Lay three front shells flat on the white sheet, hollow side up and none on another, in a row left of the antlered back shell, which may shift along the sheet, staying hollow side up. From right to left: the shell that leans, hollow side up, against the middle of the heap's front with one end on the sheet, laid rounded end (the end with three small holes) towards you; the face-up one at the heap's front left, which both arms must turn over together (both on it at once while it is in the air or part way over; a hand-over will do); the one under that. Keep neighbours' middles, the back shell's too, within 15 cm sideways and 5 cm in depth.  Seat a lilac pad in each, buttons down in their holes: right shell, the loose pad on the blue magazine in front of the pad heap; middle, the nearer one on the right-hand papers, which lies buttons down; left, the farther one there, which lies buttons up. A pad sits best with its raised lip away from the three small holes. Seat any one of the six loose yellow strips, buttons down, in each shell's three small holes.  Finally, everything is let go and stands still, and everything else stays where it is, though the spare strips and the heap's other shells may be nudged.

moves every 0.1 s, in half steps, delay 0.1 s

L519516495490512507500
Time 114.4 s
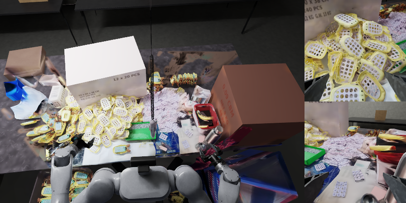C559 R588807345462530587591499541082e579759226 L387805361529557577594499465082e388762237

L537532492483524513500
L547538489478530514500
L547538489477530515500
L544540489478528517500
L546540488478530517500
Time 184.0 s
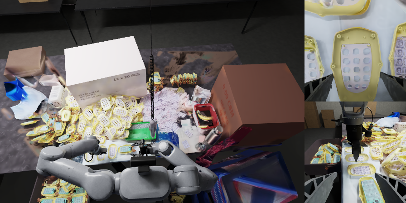C559 R458817339406534506506500600057e579789287 L399853339503600501600497505072e374725298

hold
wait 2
L500488500
L500478500
L500478500e497486490
L500482500e498488491
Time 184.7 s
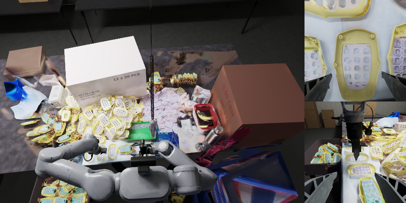C559 R458817339406534506506500600057e579789287 L399850339503600501600497505074e374724296

L501484502
L502486499
L502490499
L502490499
L500490497
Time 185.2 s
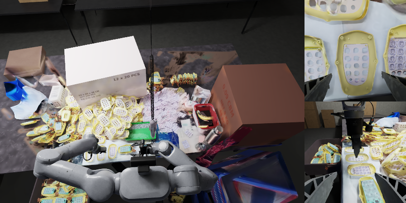C559 R458817339406534506506500600057e579789287 L399846340503600501600497505074e373722294

L500492497
L502496499
hold
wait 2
R518510517498516497500 L521496504500516500494
R536520530496532495500 L543492510500532500494
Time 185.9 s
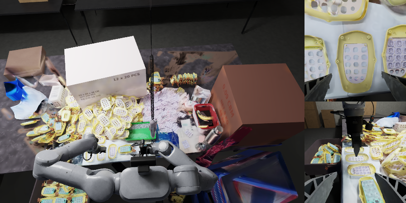C559 R458817340406534508508500600057e579789286 L399845340503600501600497503073e373722293

R553526527495534494500 L555492513500538500488
R561528521495532494500 L551494511498538501488
R543520513496522495500 L534498504498524501488
R543518507495516496500 L529498505500518500488
R559516511496518495500 L532498506500522500488
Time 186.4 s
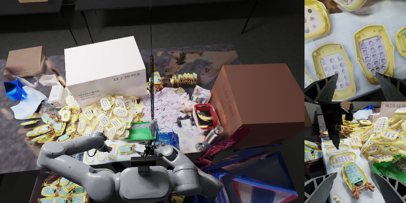C559 R470823347413539530533503594057e584786276 L410843343502600501597498476053e377719303

R570520512498520494500 L537498509500526500491
R570520507496518495500 L536500508499526498500
R572518505496514495500 L538500506497526500500
R572518502496512495500 L536498508498526501500
R572518502498512494500 L537498509500528500500
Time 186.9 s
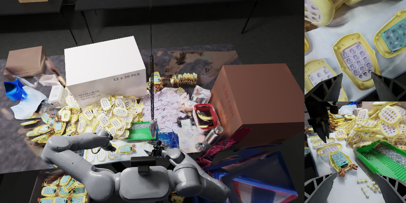C559 R487827350420542542548504588057e590779268 L418843345502600500590498456042e382718310

R574518501498512494500 L536500508500526500500
R574516501498512497500 L536502508500526500500
R574518501496512495500 L538502506500526500500
R577522502495514494500 L538500506500526500500
R575520503496514495500 L536500508500526500500
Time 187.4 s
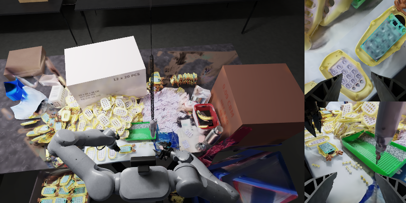C559 R505830351426545550557504582057e597770263 L427843347502600500577498436042e388717318

R574522501496516495500 L536500508500526500500e539488538
R575524503497516492500 L536502508498526501500e544486537
R574522501495516494500 L533500510500526503500
R574522504495518494500 L534500512501526502500
R574524504495518494500 L536502508500526500500
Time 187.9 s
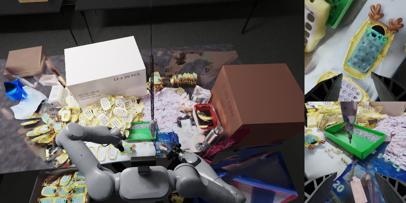C559 R523834353435549558569504572057e600762259 L436843349501600499560499420042e397715326

R572522502496520495500 L536502508500526500500
R574522504498520494500 L536502510500526500500
R574522504496520495500 L536500510500526500500e548488526
R573522507496522495500 L537500509500526500500e551486527
R572522505496522495500 L533500510501526502500
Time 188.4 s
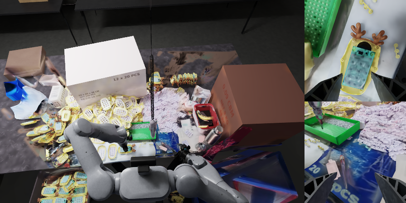C559 R542839355449553567580503559057e600759254 L445843351501600499540499408042e406714332

R572522505496520495500 L534502512500526500500
R573520507496520495500 L537502512500526500500
R572520508496522495500 L536502510500524500500
R573520507496522495500 L539502508500526500500
R572520505496522495500 L537502509500526500500e552492515
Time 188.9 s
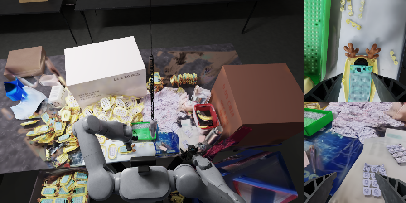C559 R560844356464557574590501543057e599758251 L453843354500600499517499402042e416713337

R545512503498512497500 L546504510500532500500e561494517
R513506500 L548506516501536502500
L549508515502534499500
L543510510502530499500
L533510507500524500500
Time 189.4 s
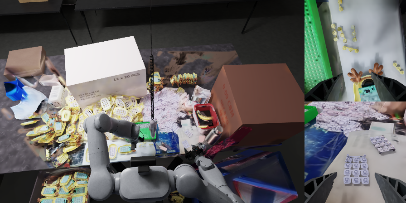C559 R567846357470559575593501537057e598759249 L465844357500600500489500401042e429712340

L521506504500512500500e538498504
L515504503500510500500e535496503
L512504506501514502500
L515506506500512500500
L514506505500510500500
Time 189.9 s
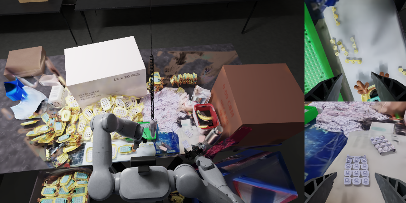C559 R567846357470559575593501537057e598759249 L470846358500600500476500403042e437712341

L511506501500508500500
L511504501500508500500
L511504501500508500500e530496500
L511504501500508500500e532496498
L505502504501506502500
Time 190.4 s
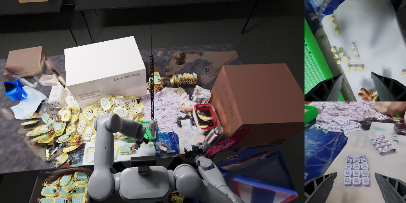C559 R567846357470559575593501537057e598759250 L473847359500600500469500405042e441713342

L502500503
hold
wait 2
R497516510498498501500 L500522500
R495530519495496504500 L500542497
R496520518 L500534493
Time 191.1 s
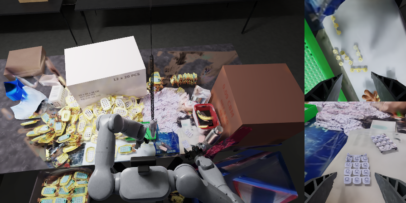C559 R567849358469559574593502538057e598760251 L473849360500600501467501405042e444714342

R499512516 L501522494
R499518506 L502520499e520510500
R498512501500500500494 L500514497499500498494e520506500
R498502501500500500494 L499506498498500501494
R498500501500500500488 L498502501500500500488
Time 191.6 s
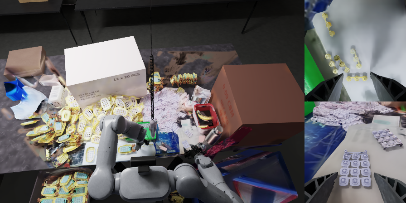C559 R567853360468560573592502538053e597764254 L474854359500600500467500406038e446718342

R498500501500500500488 L500500500500500500488
R499500498500500500488 L499500498500500500490
R499500498500500500491 L499502498500500500492
R499500498500500500492 L499502498500500500494
R499500498500500500494 L499500498500500500494
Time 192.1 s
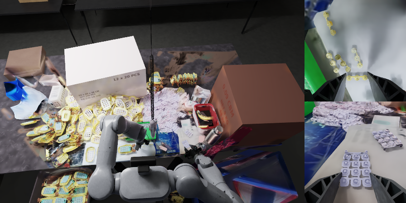C559 R567853360468560573592502538041e597764254 L474854359500600500467500406031e447718342

R499500498500500500494 L499500498500500500504
R500474500500500500504 L499470498
R500450500 L499440498
R501462502 L502454506
R499490498 L505482506
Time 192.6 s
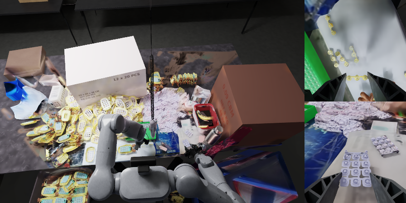C559 R566847360468560574592502538041e598761252 L473848358500600500467500406031e446713341

hold
hold
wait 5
L476492491500514500500
L453482481500530500500
L437482477501534502500
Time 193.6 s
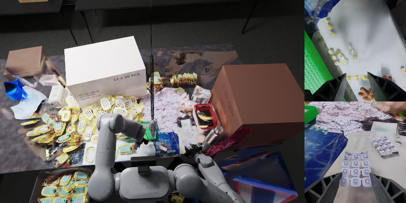C559 R566847360468560573592502538041e599760252 L471846357501600500460500408031e445710340

L439484479501534502500
L437490477498534501500
L439494479500532500500
L437496477500532500500
L439498476498534501500
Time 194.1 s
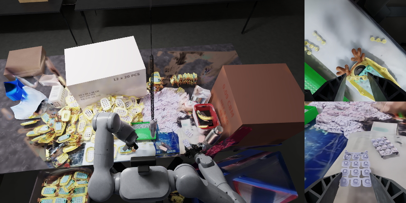C559 R566847360468560573592502538041e599760252 L456843352500600500432500426031e442703338

L439498476500534500500
L439500476500534500500e475492497
L438500475498532501500e473494498
L441500475500532500500
L441502475500534500500
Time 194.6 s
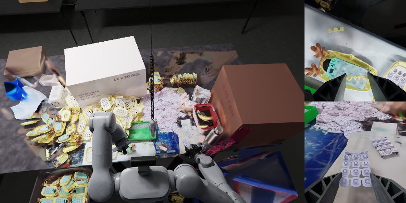C559 R566847360468560573592502538041e599760252 L441843346500600500412500452031e438700337

L439504473498532501500
L443508475498530501500
L449512476498526501500
L460512480498520501500e481512505
L468512484498514501500e481512505
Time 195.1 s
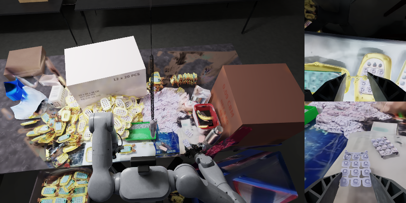C559 R566847360468560573592502538041e599760252 L428844341500600500402500480031e437701337

L476512488499510498500
L480512490499510498500
L482510493500508500500
L486510495500506500500
L489508496500506500500
